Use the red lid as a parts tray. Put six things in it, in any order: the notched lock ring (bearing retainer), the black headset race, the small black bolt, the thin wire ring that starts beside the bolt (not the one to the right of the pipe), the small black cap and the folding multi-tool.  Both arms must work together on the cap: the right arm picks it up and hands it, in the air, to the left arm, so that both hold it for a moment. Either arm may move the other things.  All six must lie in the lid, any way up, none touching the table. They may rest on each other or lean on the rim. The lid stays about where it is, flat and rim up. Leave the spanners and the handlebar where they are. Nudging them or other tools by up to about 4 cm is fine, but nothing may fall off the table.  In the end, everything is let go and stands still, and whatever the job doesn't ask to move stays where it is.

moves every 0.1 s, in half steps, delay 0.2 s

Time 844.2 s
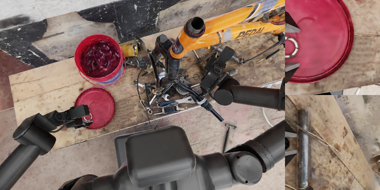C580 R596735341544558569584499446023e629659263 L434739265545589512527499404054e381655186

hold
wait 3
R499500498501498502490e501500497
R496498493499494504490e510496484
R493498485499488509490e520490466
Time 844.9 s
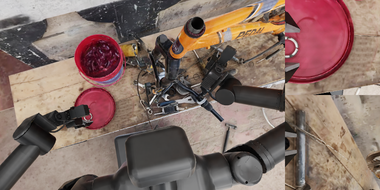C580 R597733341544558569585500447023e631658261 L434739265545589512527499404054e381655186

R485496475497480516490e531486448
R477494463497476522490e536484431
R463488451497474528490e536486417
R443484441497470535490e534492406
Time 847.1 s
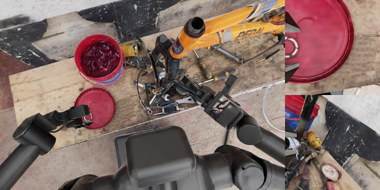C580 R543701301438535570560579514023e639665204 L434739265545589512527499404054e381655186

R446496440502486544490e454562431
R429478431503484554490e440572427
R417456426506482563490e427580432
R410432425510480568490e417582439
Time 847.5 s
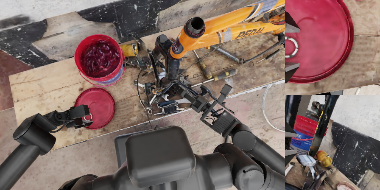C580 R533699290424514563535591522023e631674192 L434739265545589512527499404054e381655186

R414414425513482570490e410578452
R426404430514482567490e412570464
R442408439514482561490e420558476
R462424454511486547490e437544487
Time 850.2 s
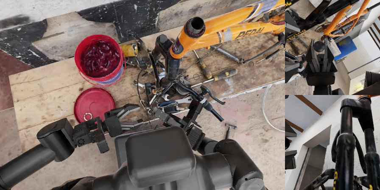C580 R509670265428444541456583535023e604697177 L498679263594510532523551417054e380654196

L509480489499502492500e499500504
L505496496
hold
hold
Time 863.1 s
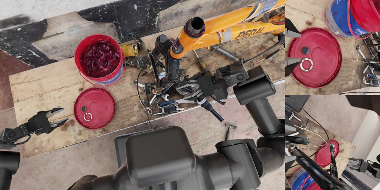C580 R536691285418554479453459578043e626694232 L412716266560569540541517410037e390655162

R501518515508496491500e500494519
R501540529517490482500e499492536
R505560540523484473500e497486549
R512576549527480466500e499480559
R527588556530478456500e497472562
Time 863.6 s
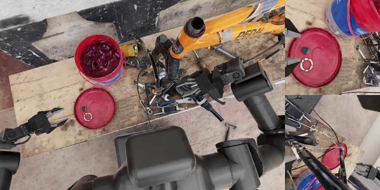C580 R537696288423561480447458574043e626693235 L412716266560569540541517410037e390655162

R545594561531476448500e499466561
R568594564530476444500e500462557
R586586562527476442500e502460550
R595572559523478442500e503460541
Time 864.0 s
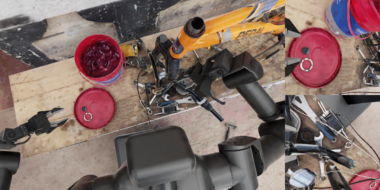C580 R545717301455588487421467552043e626687248 L412716266560569540541517410037e390655162

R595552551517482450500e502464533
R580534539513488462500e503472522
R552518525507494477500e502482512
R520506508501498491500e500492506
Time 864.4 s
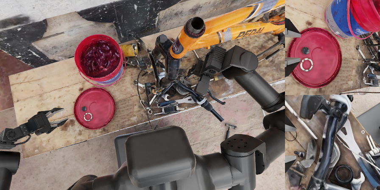C580 R564731312493600498407494535043e626680255 L412716266560569540541517410037e390655162

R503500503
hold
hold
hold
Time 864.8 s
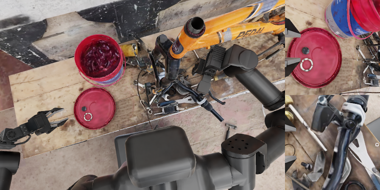C580 R569733315500600500406500534043e627678257 L412716266560569540541517410037e390655162

hold
R498500501500504500500e500500500
R496502506500512500500e498502501
R494502513499522498500e497502503
R492500515500532500500e496502506
R491498518502538499500e497502503
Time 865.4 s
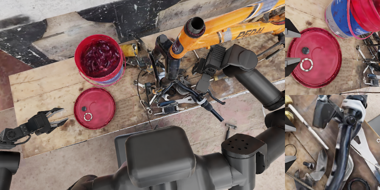C580 R569733316500600500409500540043e627678257 L412716266560569540541517410037e390655162

R493500517502540499500e495504504
R492500515500538500500e496504506
R494498515501534502500e496502506
R495498510501526502500e497502503
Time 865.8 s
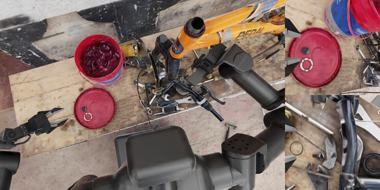C580 R568733319501600500422501562043e626679258 L412716266560569540541517410037e390655162

R497500505501514502500e497502503
Re498500501
hold
hold
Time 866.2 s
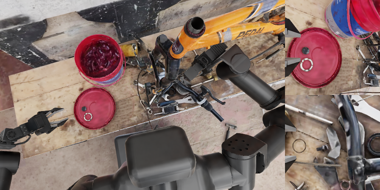C580 R568733321500600500435500576043e625679258 L412716266560569540541517410037e390655162

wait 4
R499520503e496508499
R497560503e489520499
R495572497e489524497
R497542492e493514498
R499512498
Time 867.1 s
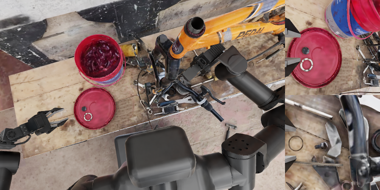C580 R567740322500600501435499576043e624681258 L412716266560569540541517410037e390655162

hold
hold
hold
R498504501
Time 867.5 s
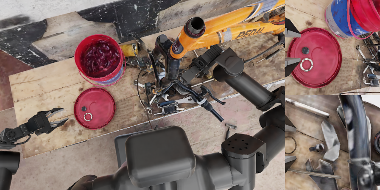C580 R567743322500600500435500576043e624682258 L412716266560569540541517410037e390655162

R500508500
R499506498499500498460
R499504498499500498460
R497504499500500500468
R499504496498500501469
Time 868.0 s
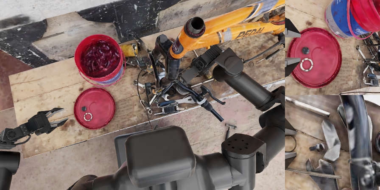C580 R567743322500600500435500576032e624682258 L412716266560569540541517410037e390655162

R499506496498500501469
R499506496
R499492496
R499480496
R500470500e511474507
R503468503e511468509
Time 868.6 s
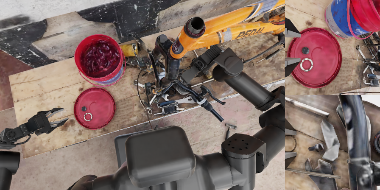C580 R567743321500600500435500576031e624682258 L412716266560569540541517410037e390655162

R503476503
R503476501
R504472499
R506468500
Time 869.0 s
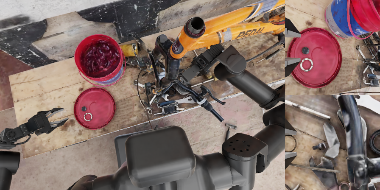C580 R567738322500600500435500576031e625678259 L412716266560569540541517410037e390655162

R504478501e509474503
R503490501e508478504
R503494501
hold
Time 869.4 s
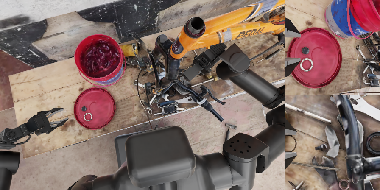C580 R567733321500600500435500576031e626675260 L412716266560569540541517410037e390655162

hold
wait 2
R492496494501496504490e505494496
R465482478504484518490e515484487
R431460449507466534490e526470477
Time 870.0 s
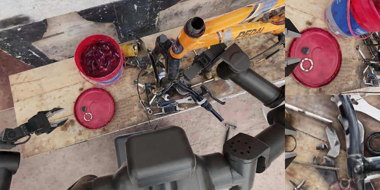C580 R567733321499600500435500576031e627673260 L412716266560569540541517410037e390655162

R403436416507454546490e534456468
R384414378504450556490e536446463
R380396348497450562490e535440461
R391384330491452562490e530438463
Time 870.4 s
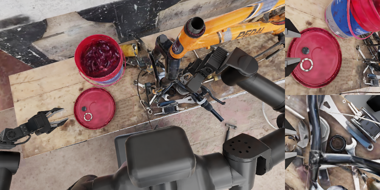C580 R549722308470595500421476556031e632667255 L412716266560569540541517410037e390655162

R416386334489460554490e523442467
R441404361487472542490e516452472
R469440413489484525490e509470482
R491476467497494509490e504488492
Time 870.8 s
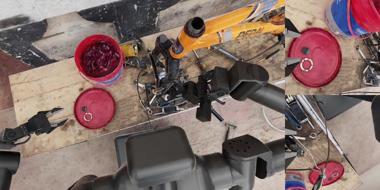C580 R527699274435573479425444535031e637656248 L412716266560569540541517410037e390655162

R500496494
hold
hold
hold
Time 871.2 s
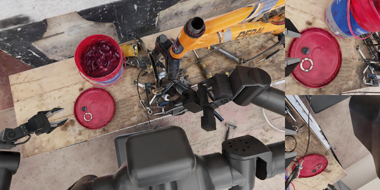C580 R525693267431567474428439533031e638652246 L412716266560569540541517410037e390655162

R495498497499500503490e499506503
R480496490490504509490e497512505
R457494478480508517490e494524508
R442492471470514523490e493532511
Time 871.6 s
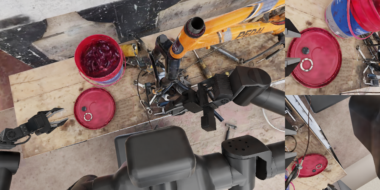C580 R524693266430566473429438534031e638653246 L412716266560569540541517410037e390655162

R432486466463518529490e491538511
R427486465458522531490e489546510
R425488466451526531490e485554511
R426490468448528528490e482556510
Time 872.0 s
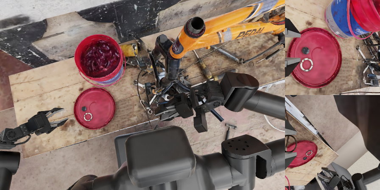C580 R513691262418549471444436552031e637658248 L412716266560569540541517410037e390655162

R432496468446530522490e479558507
R439504468445530518490e478560503
R446514465446530514490e477560501
R455522465449528506490e477556499
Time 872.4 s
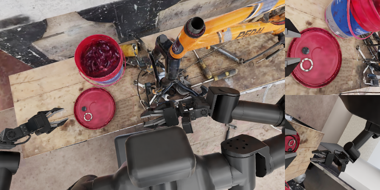C580 R497689257403518481475455586031e633670250 L412716266560569540541517410037e390655162

R463524459454524501490e478552497
R471526457460520499490e477546495
R477526457465516497490e479540494
R483524461471512495490e483534493
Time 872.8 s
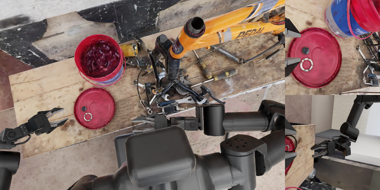C580 R488693252401511499497487599031e629681249 L412716266560569540541517410037e390655162

R489516466480506496490e487526494
R494510477489502497490e492514496
R496504489493502498490e496506499
R499500496
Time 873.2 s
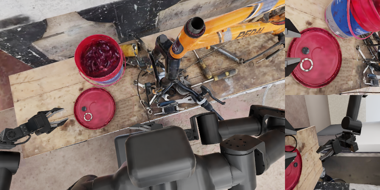C580 R485697245401514505505504600031e626687248 L412716266560569540541517410037e390655162

R499498496
hold
hold
R495506504e494506502
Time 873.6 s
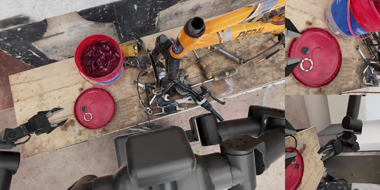C580 R485698245401515505506506600031e626687248 L412716266560569540541517410037e390655162

R484524514503504495490e482522504
R470546529505512490490e465544503
R457562542504518486490e446564501
R446576552504520482490e427576497
R437580559504524480490e411582492
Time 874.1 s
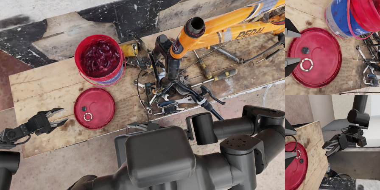C580 R482703248402518510511504599031e622692249 L412716266560569540541517410037e390655162

R432576562503530478490e396582486
R432572561503530478490e386578479
R433562554501528478490e381566472
R442558547498528475490e379554466
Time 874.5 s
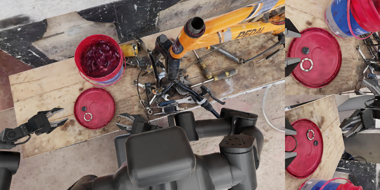C580 R471720260410534529529497596031e605708247 L412716266560569540541517410037e390655162

R449544536498526475490e383542465
R458532525498522480490e394528466
R465522514497516484490e412518468
R475516508497512486490e433510476
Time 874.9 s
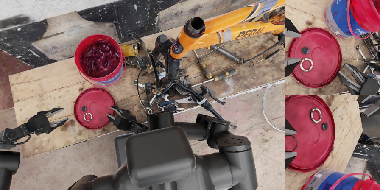C580 R458734271428550547548488587031e579720241 L412716266560569540541517410037e390655162

R484508503497508492490e457504485
R492502501e483502493
hold
hold
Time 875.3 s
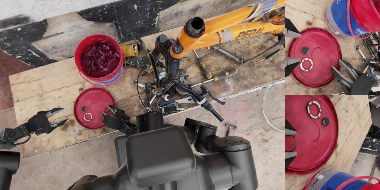C580 R454737273436556552554484583031e567722236 L412716266560569540541517410037e390655162

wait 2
R500500500499500498525
R500500500500500500525
R500500500500500500522
R501502497500498500506
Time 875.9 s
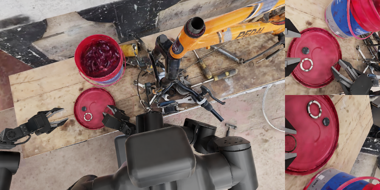C580 R454737273436557552554484583042e566722236 L412716266560569540541517410037e390655162

R499502498
R500500500
hold
hold
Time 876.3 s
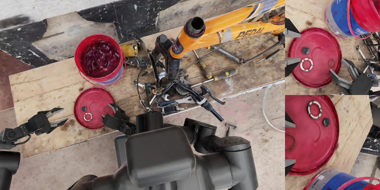C580 R454737273436557552553484583055e567722237 L412716266560569540541517410037e390655162

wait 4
R499498496e503500503
R501494485501492504500e516496518
R505490471502482506500e539490535
R515492457502476506500e556482555
R529492448500472506500e571470569
R549502439495468504500e587456579
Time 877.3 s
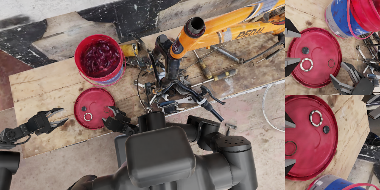C580 R455735268429555545546487588055e573720242 L412716266560569540541517410037e390655162

R570508437489468499500e597438582
R592512440484472495500e604422577
R610510449478480490500e608408565
R623504459471490489500e609396550
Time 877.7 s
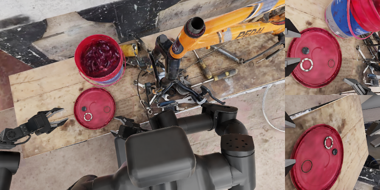C580 R465736253420555523526496597055e591710256 L412716266560569540541517410037e390655162

R623492472467500488500e607386532
R617482484464510487500e601386513
R602470496465520490500e592390493
R585462508466526494500e582398475
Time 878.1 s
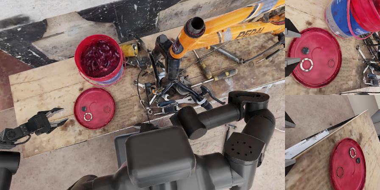C580 R490735244423564504521519596055e612689265 L412716266560569540541517410037e390655162

R570458513467530496500e570410462
R551456519474532498500e556426458
R535460518479528501500e541444459
R524470515486522503500e530462465
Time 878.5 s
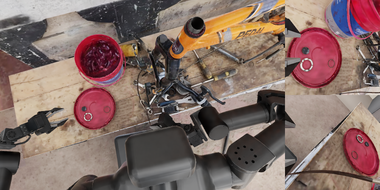C580 R506727244426567501540542582055e628670260 L412716266560569540541517410037e390655162

R513482513492514503500e518478477
R506494504496506501500e506492492
hold
hold
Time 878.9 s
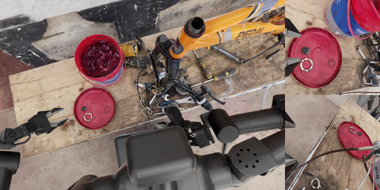C580 R510721247426567505549550571055e634663254 L412716266560569540541517410037e390655162

hold
hold
R501504510504504499500e499504503
R506516536511512494500e497510503
R514530567520524489500e494518502
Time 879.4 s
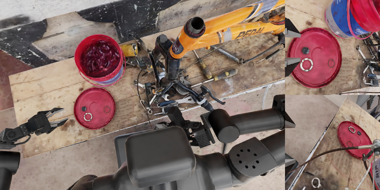C580 R510721247426567506550550571055e634663254 L412716266560569540541517410037e390655162

R523538594527536487500e494528500
R536542602529544486500e492534496
R550538601529550486500e493538492
R564532591528552484500e492540488
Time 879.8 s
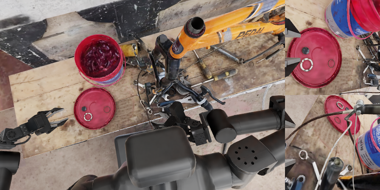C580 R514727264435568533568533566055e633666253 L412716266560569540541517410037e390655162

R570526572525550487500e492542484
R570520553522548491500e494538481
R566518533516542491500e494534481
R549514515509532495500e495526485
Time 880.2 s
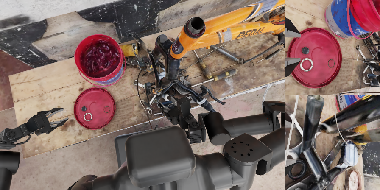C580 R526731282458563566589514544055e632673251 L412716266560569540541517410037e390655162

R532508506506520498500e497516491
R511506501502506499500e499506496
R502504499
hold
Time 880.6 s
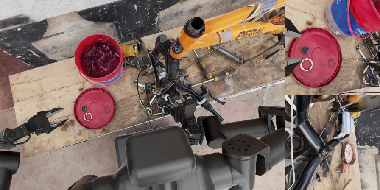C580 R537733288478557579597507522055e631678248 L412716266560569540541517410037e390655162

hold
hold
R499508509499500498460
R496514518499500498460
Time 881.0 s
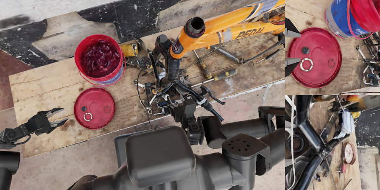C580 R537733288478557579597507522055e631678248 L412716266560569540541517410037e390655162

R491514524500500500460
R491514524500500500475
R493510517501500502489
R493510517
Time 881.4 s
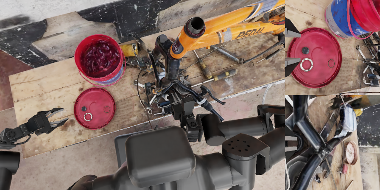C580 R537736291479558579597507521005e630679250 L412716266560569540541517410037e390655162

R492512520
R493508517
R494506515
R494508515
